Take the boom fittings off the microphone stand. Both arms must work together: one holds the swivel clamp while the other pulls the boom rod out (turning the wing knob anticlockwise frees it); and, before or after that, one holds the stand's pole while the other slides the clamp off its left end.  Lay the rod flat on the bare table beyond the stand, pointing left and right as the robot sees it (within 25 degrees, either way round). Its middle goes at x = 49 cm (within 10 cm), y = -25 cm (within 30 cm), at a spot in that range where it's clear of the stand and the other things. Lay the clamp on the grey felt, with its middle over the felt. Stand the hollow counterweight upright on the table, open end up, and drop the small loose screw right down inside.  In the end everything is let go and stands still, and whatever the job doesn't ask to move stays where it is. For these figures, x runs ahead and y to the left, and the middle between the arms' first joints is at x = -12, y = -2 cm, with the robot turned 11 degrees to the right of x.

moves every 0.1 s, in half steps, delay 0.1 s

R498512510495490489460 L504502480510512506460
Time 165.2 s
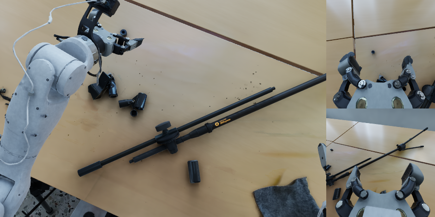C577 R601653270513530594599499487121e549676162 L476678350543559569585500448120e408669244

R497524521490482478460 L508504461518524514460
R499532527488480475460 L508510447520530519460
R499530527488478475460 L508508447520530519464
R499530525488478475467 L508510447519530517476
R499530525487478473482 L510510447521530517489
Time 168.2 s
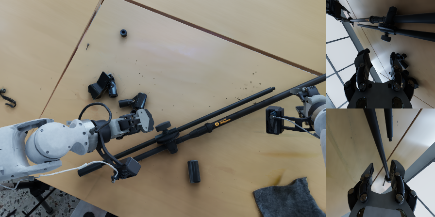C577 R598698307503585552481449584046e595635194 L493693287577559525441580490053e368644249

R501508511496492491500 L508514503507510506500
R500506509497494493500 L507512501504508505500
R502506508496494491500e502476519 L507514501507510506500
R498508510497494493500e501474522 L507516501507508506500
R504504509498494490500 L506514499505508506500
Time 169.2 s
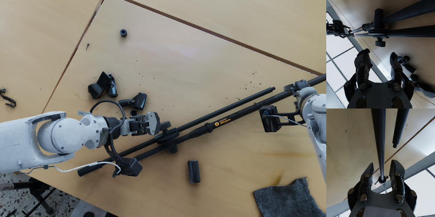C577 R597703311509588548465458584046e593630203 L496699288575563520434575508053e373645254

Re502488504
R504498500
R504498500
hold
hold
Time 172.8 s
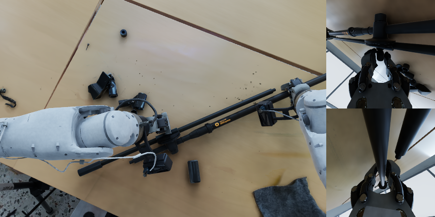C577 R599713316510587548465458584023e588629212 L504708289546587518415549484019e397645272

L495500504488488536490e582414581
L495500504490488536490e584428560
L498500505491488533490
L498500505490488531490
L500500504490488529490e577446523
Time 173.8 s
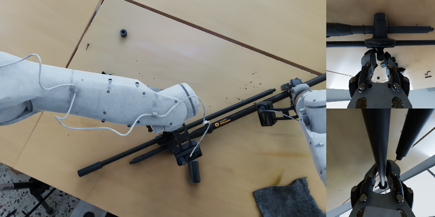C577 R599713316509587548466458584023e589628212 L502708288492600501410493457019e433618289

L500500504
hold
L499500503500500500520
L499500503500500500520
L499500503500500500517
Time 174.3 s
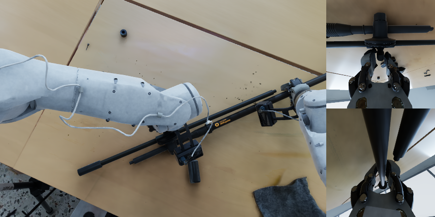C577 R599713316510587548465458584023e589628212 L503708288492600501410493457034e434615289

hold
hold
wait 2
L504474500500490487500
L506450499501478473500
L508450498500476467500
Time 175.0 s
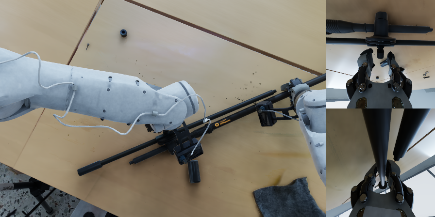C577 R599713316510587548465458584023e589628212 L503703289501600502414502450038e429614290

L507466492498478468500e433484507
L507478486498476468500e436492501
L503482488499476470500
L504488480499478470500
L507490477498478468500
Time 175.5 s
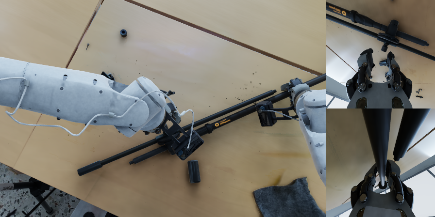C577 R599713316510587548465458584023e589628212 L505697288529595505431525433038e412614290

L509494472496478469500
L507496472496476469500
L504498471496476469500
L503500474497476470500
L504502476497476470500
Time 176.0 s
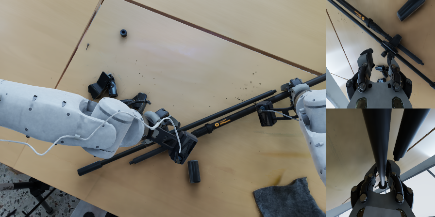C577 R599713316510587548465458584023e589628212 L507695283554583514457541420038e399620286

L503502474496478469500
L501504475496478469500e462542471
L501504473497476470500e468546471
L503502474496476469500
L503502474496476469500
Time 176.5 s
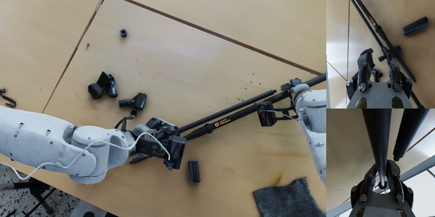C577 R599713316510587548465458584023e589628212 L510694279572564528489550414038e391630280

L500506476495476471500
L501506473495478471500
L503506474495478471500
L501508475496480473500
L501508479497486484500
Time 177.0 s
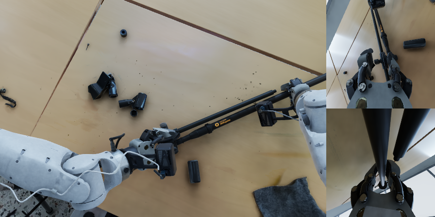C577 R599713316510587548465458584023e589628212 L510693276579543543521547415038e389640273

L500508482497486484500
L504500485500480476500e497556451
L501508484496486482500e492554446
L499510489495494494500
hold
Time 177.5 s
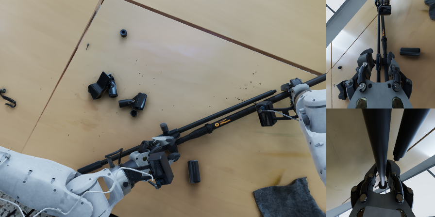C577 R599713316510587548465458584023e589628212 L511694273579533551536543417038e389649266

hold
hold
hold
L495522509498498501492
L493542519498500501492
L493542519499500503495
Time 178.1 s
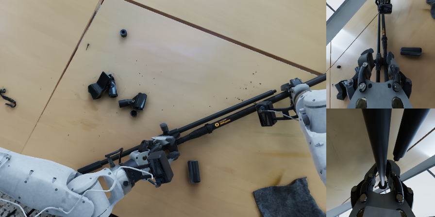C577 R599713316510587548465458584023e589628212 L510698274579533551536542417031e389650264

L495532518e490516474
L499520512e489518472
L497516508
L502506504
L501502502
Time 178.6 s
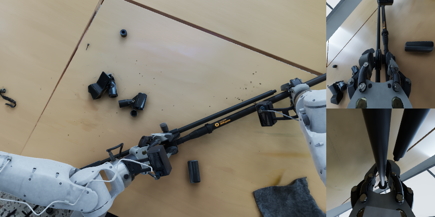C577 R599713316510587548465458584023e589628212 L510703277579534552536542417031e388652260

L500500500500502500469
L500502500500502500469e495504489
L499504498498500501482e495506489
hold
hold
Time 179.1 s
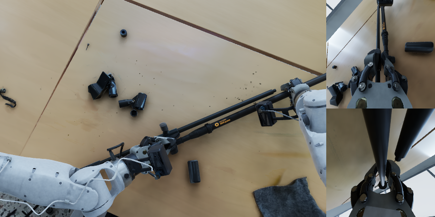C577 R599713316510587548465458584023e589628212 L510703277579534551536542417002e387653260

hold
R499498498 L497498499
R499496498 L495496498
R500492500499500503490e502486504 L483490492
R503488501e503482505 L472484487
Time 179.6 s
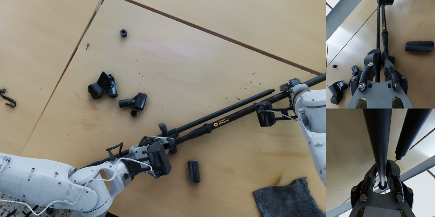C577 R598713316508588547466458584023e589627212 L508703277578535551536542417003e385652259

R507488501 L459482479
R508488503 L453480476e451484470
R508490503 L447484472e444480462
R509490505 L440488471
R507492506 L465488483
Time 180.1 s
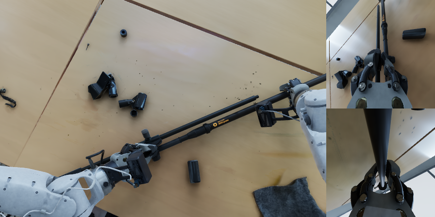C577 R598712315508588547466458584023e589626213 L494702271578536551536542417003e375647254

R507492506 L465488481
R506492504 L453488476
R504494503 L464492480e467480473
R504496503 L469492481e471484472
R502496504 L466488485
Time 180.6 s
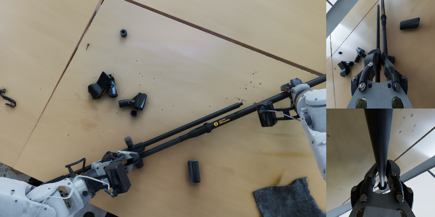C577 R599712316508588547466458584023e589625213 L484701267578535551536542416003e367641250

R501496502 L465492486
R499496503 L482492491
Re499488507 L487494491
Re499488507 L487490491
L484492490e486490480
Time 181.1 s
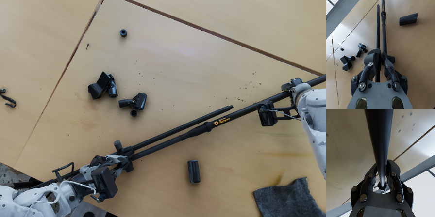C577 R599711316509588547466458584022e589624213 L477702264578535551536542417003e363636247

L489492492e486494480
L492492493
L497490495
L496488497
L494488496
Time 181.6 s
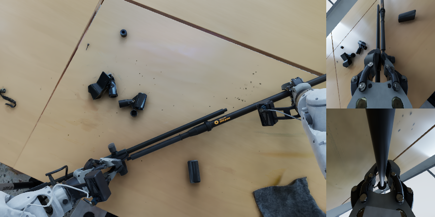C577 R599711316509588547466458584022e589624213 L474702263578535551536542417003e360634245

L494490496
L498492496e494500487
L504492498e496502486
L507490501
L507490501
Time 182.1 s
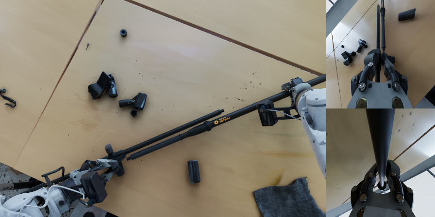C577 R599711316509588547466458584022e589624213 L472702262578536551536542417003e359633243

L507490501
L507490501
L506492499
L504494498
hold
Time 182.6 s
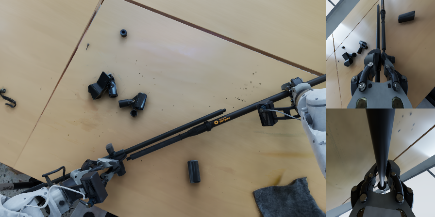C577 R599711316509588547466458584022e589624213 L473701262579534551536542417003e359633243

hold
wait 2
R500510500500498500490 L500498500
R502520499501496497490 L500496500
R504520498 L501490502
R504516498 L504486503
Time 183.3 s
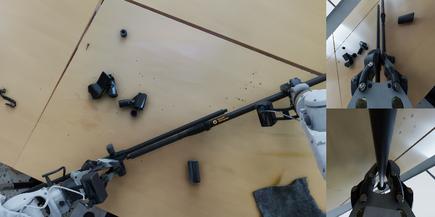C577 R598713316508587548464458583022e589624213 L473700262579534551536542417003e359633243

R504508498499500498518 L510482506499502503498
R504504498499500498519 L516482510
R502490490499500498516 L523478516500504500498e499500498
R500478482 L530480517497506499498e502504499
R494456478497500508500 L528484518497506499498
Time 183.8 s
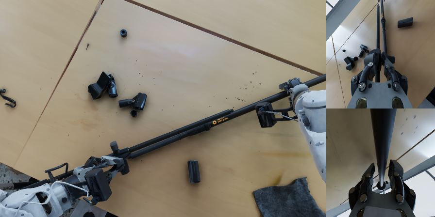C577 R598712315509587548463458583039e590623212 L478695264580536548533541415003e359633244

R488440479494500516500 L527486516497506499498
R488428484494500516500 L528486518497504499498
R493452490498500510500 L519490513
R487456486497498512500 L522490514499504498498
R478450477491498518500 L530492517498508501498
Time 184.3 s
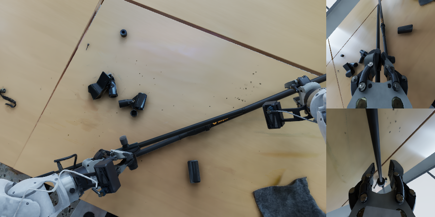C577 R594698311497590544468458585039e594616207 L484693266582537543529538412003e361634246

R479434479492500519500 L535488523498508501498
R488456488497500512500 L522490518
R476470482497500512500e506470490 L524492518499504498498
R453474471492500519500e507468488 L533494518497506499498
R448466469492500519500 L539488526497506499498
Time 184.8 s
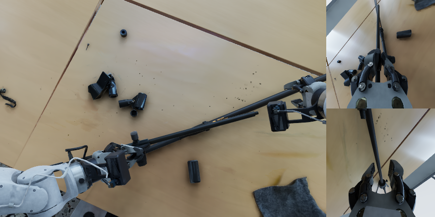C577 R586686306482590539475458587039e597610204 L491691270585538537523536410003e364637248

R470480479494500512500 L525492519
R464492480496498511500 L526492518500504500498
R445498473493500514500e503484492 L534496520498508501498
R432498468491500518500e504480494 L541488527497508499498
R461500479494498510500 L525492521
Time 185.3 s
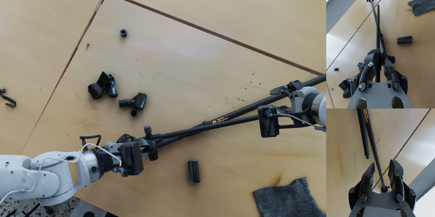C577 R573683300469589534481459589039e598607202 L499690274587539530517533407003e368641252

R461502479494498510500 L526492518500504500498
R444506471493500514500 L534496520498508501498
R432504468493500519500e502488495 L541490525497508499498
R456506477494498512500e498478501 L525492521
R463506478494498510500 L524492518500504500498
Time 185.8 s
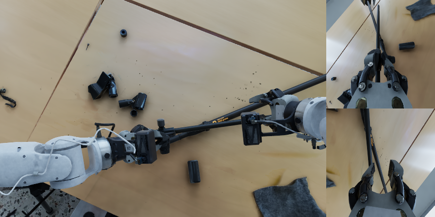C577 R560682295459586530485461591039e598605201 L507688278589539525513532406003e374645255

R443504474492500517500 L530496517498506501498
R431506471492500519500 L535492523497506499498
R455506479494498512500e496488506 L524494518
R454508482493498514500e494488512 L525494519498504501498
R447508481491498518500 L534494520496508502498
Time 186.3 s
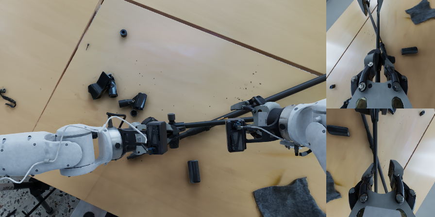C577 R547682290447581526490464593039e598604202 L513688281590540519507529405003e379647258

R459510484493498512500 L527492520
R466512489493500512500 L518494516499502498498
R462510494492500517500 L513498509
R462512494494500516500e490498520 L514496511500502500498
R480510496495500509500e492488515 L511496508
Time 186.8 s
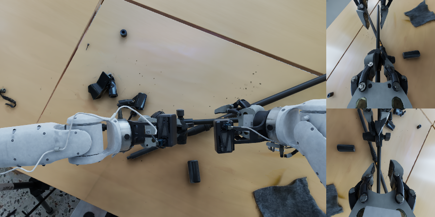C577 R535683288435573521495468595039e596604205 L518687284590540515504528404003e383649261

R488510494495498504500 L505498506
R486508498496500506500 L502498504
R482510495495500509500
R485510496495500509500 L502498504
R486508498496500506500e492492515
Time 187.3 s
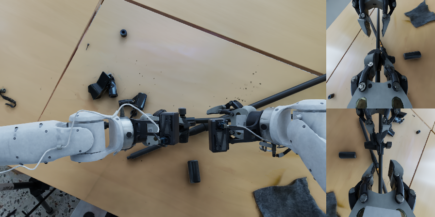C577 R532685287431570518496471595039e595604207 L519686284590540515504528404003e384649262

R486506498496500506500e490488516
R489508496496500506500 L503500501
R494508496
R496508495
R498506496
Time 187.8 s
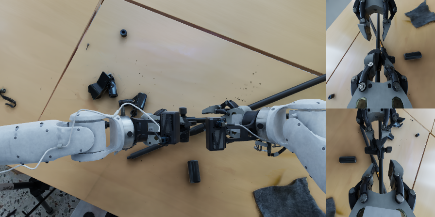C577 R529685288428567518497472596039e594603210 L519686285590540515504528404003e385649262

R500506496
R500506496
R500506496
R501504497
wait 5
R491516504
R484528508
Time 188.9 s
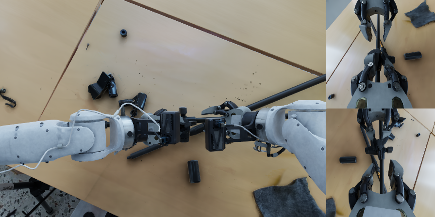C577 R529686288428567518497472596039e593604210 L519686285590540515504528404003e385649262

R481530507
R489516505
R491512504500498500500
R492512506
R489512505
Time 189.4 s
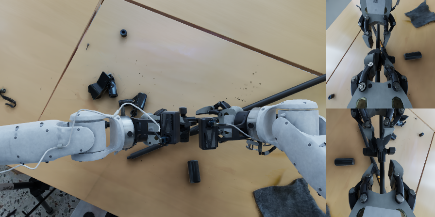C577 R525692289428567516496473596039e591606214 L519686285590540515504528404003e385649262

R491510504
R491510504e491496513
R491510504e489496514
R493506503501498502500
R495502504
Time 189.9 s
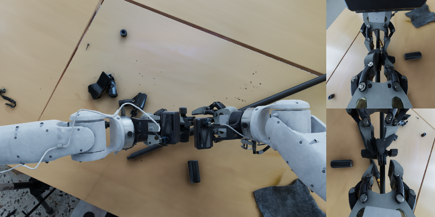C577 R523694289427567516496472596039e590607216 L519686285590540515504528404003e385649262

R497504504
R498502501502500499460
R499500503502500499460
R498498501500500500474
R500498500500500500479
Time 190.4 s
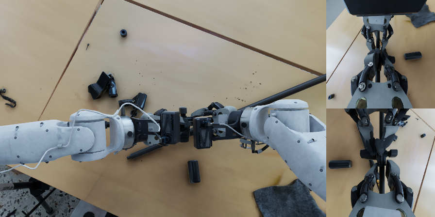C577 R523695289427567516496472596022e589607216 L519686285590540515504528404003e385649262

R500498500500500500479
R500498500500500500479
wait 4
L500500500500502500516
L500500500500502500516
L498502501500500500512
L496504502
L498504501
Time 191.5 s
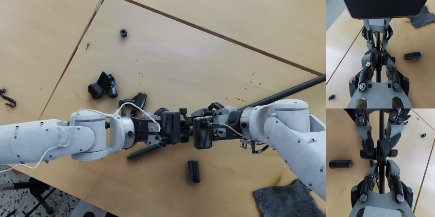C577 R523695289427567516496472596022e589607216 L520686284591540515503528404017e384649262

L498504501
hold
L473502499490500507511
L448502502483498515511
L435510513484498517513
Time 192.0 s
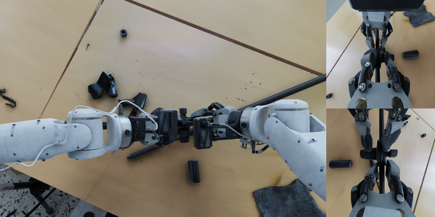C577 R523695289427567516496472596021e589607216 L514687285588546512503521402026e382647262

L435518513484498517507
L442522514487498515500
L459528513489498510500
L465538514491498509500
L478530510494500507495
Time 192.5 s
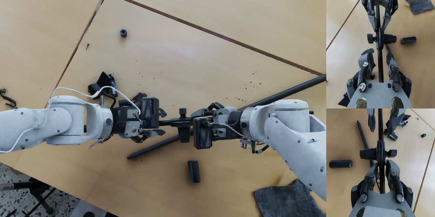C577 R523695289427567516496472596021e589607216 L502693288582556507502510401033e375641262

L492514506497500504495
L500504500500500500468
L502502499500500500471
L502500499500500500484
L502500499500500500485
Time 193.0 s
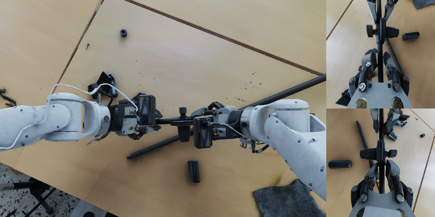C577 R523694290427566517496472596021e589607216 L501695288582557507502509400016e374640261

L502500499500500500485
L502500499500500500485
L491500500
L482500500
L464500499
L454500497
L440500500
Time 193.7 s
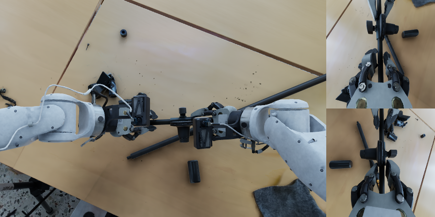C577 R523694289427566516496472596021e589607216 L495695288582557507502509400016e370636260

L431500499
L426500497
L425498496
L428500497
L428502497
